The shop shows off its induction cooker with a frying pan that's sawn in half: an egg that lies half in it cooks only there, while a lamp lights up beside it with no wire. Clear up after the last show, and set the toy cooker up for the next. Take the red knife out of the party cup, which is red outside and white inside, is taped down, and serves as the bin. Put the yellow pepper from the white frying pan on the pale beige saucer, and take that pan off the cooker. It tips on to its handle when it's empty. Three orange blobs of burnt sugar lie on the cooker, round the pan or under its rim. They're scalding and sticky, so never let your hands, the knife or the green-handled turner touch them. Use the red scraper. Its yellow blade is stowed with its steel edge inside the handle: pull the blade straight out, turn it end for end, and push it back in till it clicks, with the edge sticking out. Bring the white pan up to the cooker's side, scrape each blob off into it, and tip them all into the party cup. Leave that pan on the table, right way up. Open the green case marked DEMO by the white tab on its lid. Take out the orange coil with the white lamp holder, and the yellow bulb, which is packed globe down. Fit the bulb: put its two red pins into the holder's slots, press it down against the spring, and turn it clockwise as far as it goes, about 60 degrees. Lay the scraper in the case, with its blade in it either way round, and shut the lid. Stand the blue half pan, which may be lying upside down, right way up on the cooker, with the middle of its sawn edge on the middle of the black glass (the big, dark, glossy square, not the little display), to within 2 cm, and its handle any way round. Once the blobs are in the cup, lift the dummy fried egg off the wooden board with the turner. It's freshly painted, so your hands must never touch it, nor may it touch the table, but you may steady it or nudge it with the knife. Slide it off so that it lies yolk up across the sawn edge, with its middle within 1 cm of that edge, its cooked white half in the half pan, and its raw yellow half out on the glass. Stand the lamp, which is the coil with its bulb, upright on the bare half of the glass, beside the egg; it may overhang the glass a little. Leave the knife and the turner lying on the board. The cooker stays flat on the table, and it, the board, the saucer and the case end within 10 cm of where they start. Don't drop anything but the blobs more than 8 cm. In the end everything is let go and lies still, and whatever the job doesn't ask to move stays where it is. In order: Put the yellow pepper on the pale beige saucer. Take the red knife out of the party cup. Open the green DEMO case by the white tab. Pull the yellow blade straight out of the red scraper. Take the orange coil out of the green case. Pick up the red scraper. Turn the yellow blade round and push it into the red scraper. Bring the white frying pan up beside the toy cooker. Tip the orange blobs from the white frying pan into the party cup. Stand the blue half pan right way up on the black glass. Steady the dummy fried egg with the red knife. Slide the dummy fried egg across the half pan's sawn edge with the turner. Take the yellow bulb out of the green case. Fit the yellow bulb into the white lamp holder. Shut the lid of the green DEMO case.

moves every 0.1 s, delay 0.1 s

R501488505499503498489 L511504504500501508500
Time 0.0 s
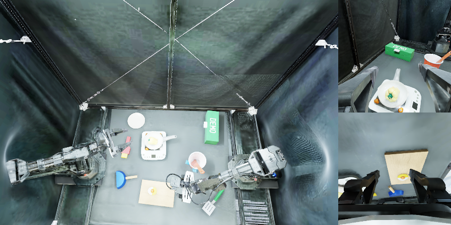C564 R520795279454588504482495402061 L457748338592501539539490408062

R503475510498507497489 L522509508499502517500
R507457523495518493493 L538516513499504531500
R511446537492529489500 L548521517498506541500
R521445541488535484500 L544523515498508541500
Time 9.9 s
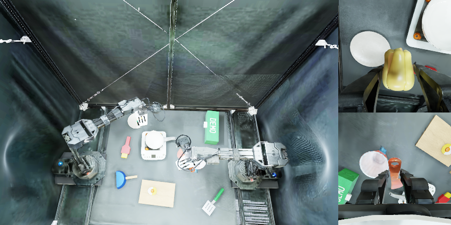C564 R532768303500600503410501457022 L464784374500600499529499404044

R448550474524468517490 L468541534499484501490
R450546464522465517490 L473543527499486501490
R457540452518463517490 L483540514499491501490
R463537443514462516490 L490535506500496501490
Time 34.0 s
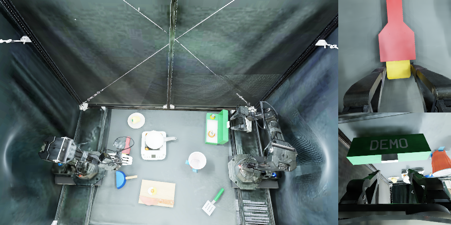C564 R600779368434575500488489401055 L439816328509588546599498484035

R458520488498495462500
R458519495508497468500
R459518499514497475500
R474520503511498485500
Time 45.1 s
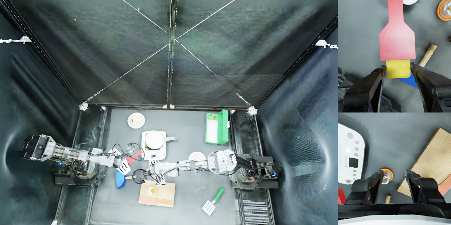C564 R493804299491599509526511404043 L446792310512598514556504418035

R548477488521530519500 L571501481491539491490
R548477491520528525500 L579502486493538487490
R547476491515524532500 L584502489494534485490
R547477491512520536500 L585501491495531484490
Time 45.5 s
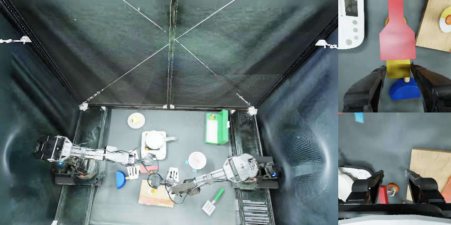C564 R512801293482591538481534408043 L466795303519598494507493400035

R546479489504514539500 L584501492497527484490
R546482487498509541500 L585500493497525484490
R542493487491503537500 L585504495499522484490
R539503488488499531500 L584507498500521482490
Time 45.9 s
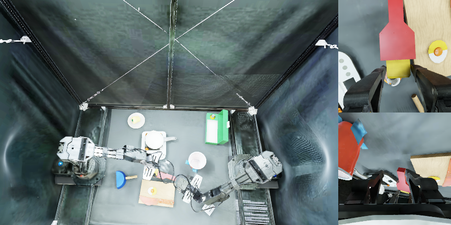C564 R530798288453575547447519417043 L492800300527594481468490406036

R525513493492497519500 L572512500501517484490
R513518497497496510500 L561514502501512485490
R504512500500497504500 L541514504500506489490
R501505501 L526513504500501492490
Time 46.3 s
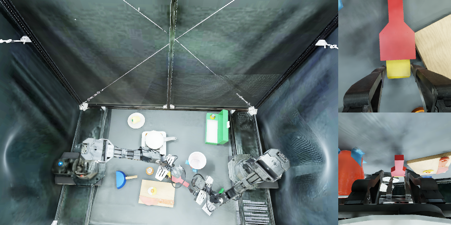C564 R539802285438568539445497417043 L511810298534591475447496415036

L517509505500498494490
L515506505500498494490
L513498504500498495490
L510496504500499496490
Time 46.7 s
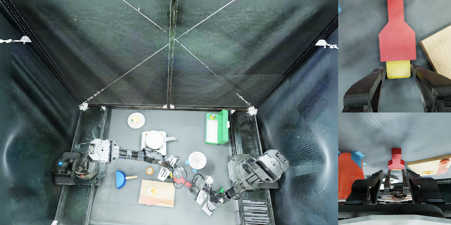C564 R539803285437567539446497416043 L515816298537589474447498415035

L507496505
L507496505
L506496505
L506496505
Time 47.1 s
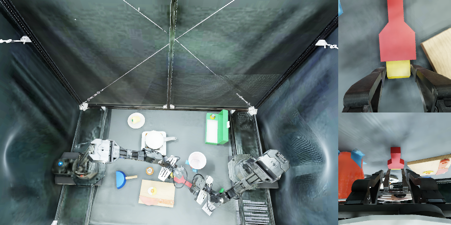C564 R539803285436567539446498416043 L515816298538589474447498416035

L506496505
L506496505
L506496505
L506496505
L506496505
L506496505
L506496505
R498509500 L506496505
R497518501 L506496505
R497515501 L506496505
R497514502 L506496505
R497515503 L506496505
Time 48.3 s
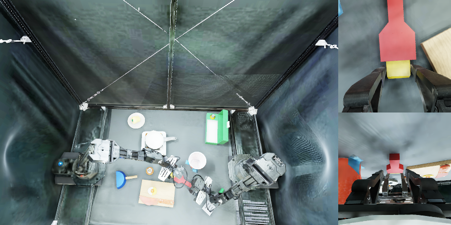C564 R538808285436567538447498415043 L515816298538589474447498416035

R497514504 L506496505
R497512504 L506496505
R498510504 L506496505
R498508504 L506496505
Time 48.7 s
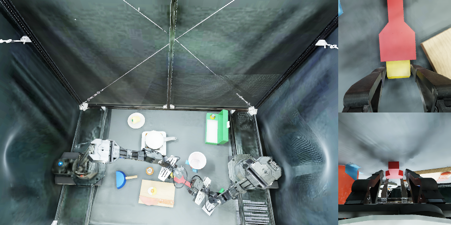C564 R537813285436567538447498415043 L515816298538589474447498416035

R498507503 L506496505
R499508504 L506496505
R498508503 L506496505
R499505504 L506496505
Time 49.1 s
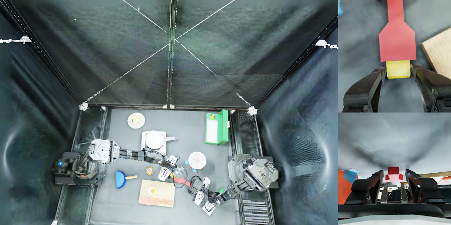C564 R537815285436567538447497415043 L515816298538589474447498416035

R500505504 L506496505
R501505504 L506496505
R501505504 L506496505
R501505504 L506496505
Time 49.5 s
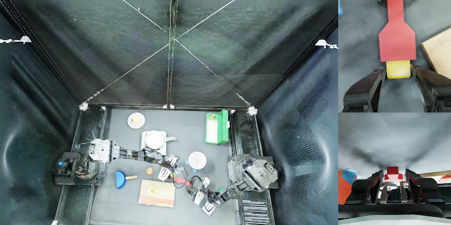C564 R537815285435566538447497415043 L515816298538589474447498416035

R502505504 L506496505
R502505504 L506496505
R502504504 L506496505
R501504503 L506496505
R502505504 L506496505
R502505504 L506496505
R502505504 L506496505
R502505504 L506496505
R501504503 L506496505
R501504503 L506496505
R501504503 L506496505
R502502504500501498460 L506496505
R501499503500501498460 L506496505
R502500504500501498470 L506496505
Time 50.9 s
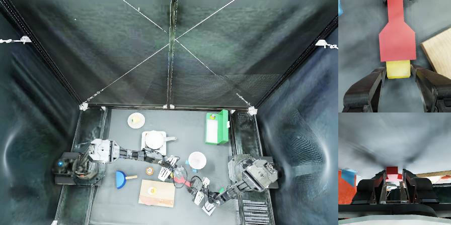C564 R536815285435566538448497415026 L515816298538589474446498416035

R501500503500501499479 L506496505
R501501503499501499479 L506496505
R501500503499501499479 L506496505
R501500503 L506496505
R501501503 L506496505
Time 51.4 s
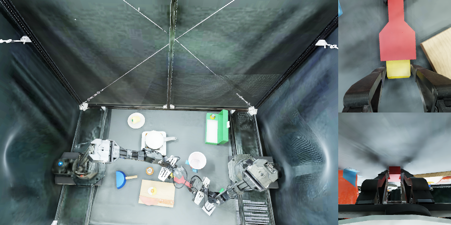C564 R537815285435566538447498415022 L515816298538589474446498416036

R501500503 L506496505
R501500503 L506496505
R501500503 L506496505
R501500503 L506496505
R501500503 L506496505
R500500502 L506496505
R500500502 L506496505
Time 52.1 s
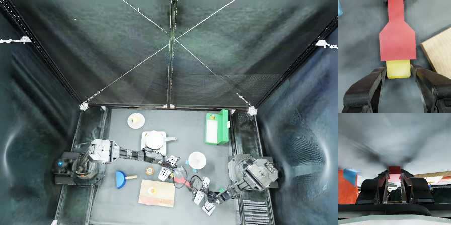C564 R537815285436567538447498415022 L515816298538589474446498416036

L506496505
R500501502 L506496505
R500500502 L506496505
R500500502 L506496505
R500500502 L506496505
R500500502 L506496505
R500500502 L500497504
R500500502 L494498504499499499490
R500500502 L487498509
L480498514
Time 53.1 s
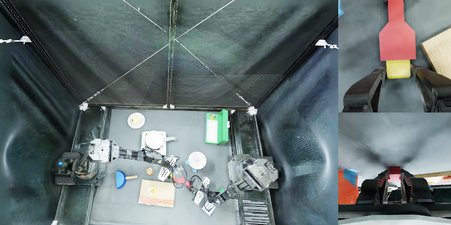C564 R537815285436567538447498415022 L514816298539588474447498415036

L477496518
L476494517
L480491514501496499490
L485489511501491499490
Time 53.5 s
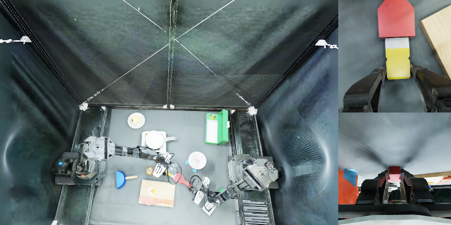C564 R537815285436567538447498415022 L506816303538589473447497415035

L492489507501481498490
L498489503501474498490
L503490499501475497490
L504489497502479496490
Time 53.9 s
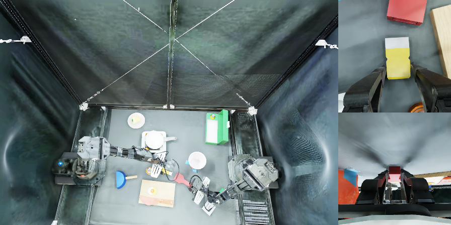C564 R537815285436567538447498415022 L502816305541590484470496405035

L504490498502481496490
L505489498502483496490
L505489498502483497490
L505489498502483497490
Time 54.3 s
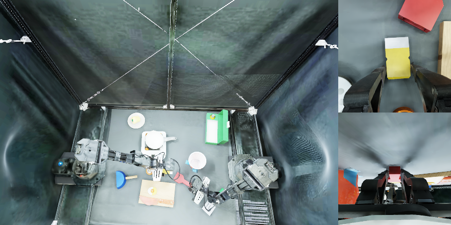C564 R537815285436567538447498415022 L502816304544590496497497400035

L504490497502481497490
L505490496502479497490
L507490496502478497490
L509490496502477497490
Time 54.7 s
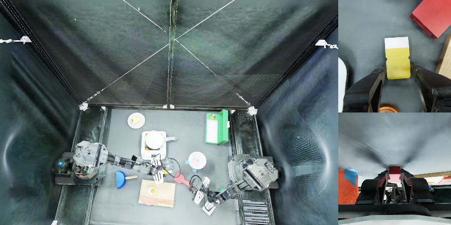C564 R537815285436567538447498415022 L501816303542590509526497403035

L511489496502472497490
L511490495502467498490
L512490495502465498490
L511491495501464498490
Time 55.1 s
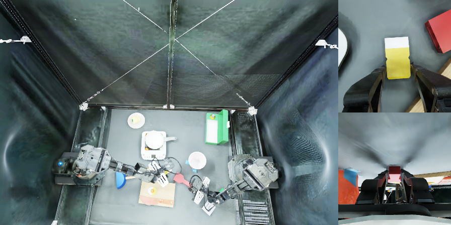C564 R537815285436567538447498415022 L502816302534590526561500421035

L511490496501463498490
L512491496501462498490
L512491497500461498490
L511491497500461498490
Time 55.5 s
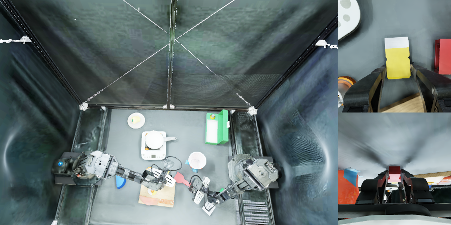C564 R537815285436567538447498415022 L504816301516589542593501463035

L510491498500465498490
L510492499500468498490
L509497500500479498490
L509502501499489498490
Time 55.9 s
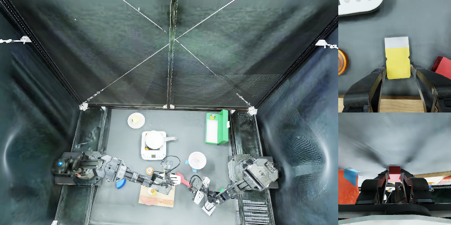C564 R537815285436567538447498415022 L505816300498589546600502500035

L507502502499496498490
L506501503499498498490
L504500503
L504500503
